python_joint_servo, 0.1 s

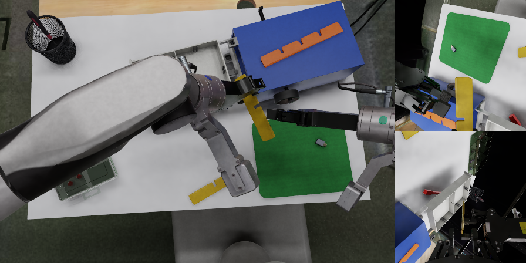R joints 79 65 -109 -123 -46 -9 3, 333 -10 207, 26 83 -49, -20 54 82, 28. L joints -79 53 93 -115 14 -6 -47, 376 45 195, 20 -54 -82, -29 77 -57, 25. Camera 204 146 816, 17 -1 -98, -6 -100 0
right.servo_j([1.379, 1.142, -1.907, -2.141, -0.809, -0.166, 0.056])
right.gripper.move(0.028)
left.servo_j([-1.388, 0.926, 1.627, -2.003, 0.242, -0.109, -0.824])
left.gripper.move(0.025)

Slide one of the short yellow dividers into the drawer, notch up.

right.servo_j([1.353, 1.048, -1.907, -2.095, -0.800, -0.118, 0.068])
left.gripper.move(0.000)
